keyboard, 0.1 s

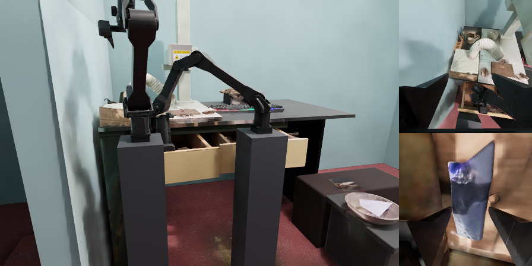R -144 400 959, 5 98 -18, -27 18 94, 70. L -290 -75 996, -27 73 63, 92 0 39, 85. Camera 237, 0 27 96, 100 0 0

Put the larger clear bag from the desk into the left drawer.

R> z4
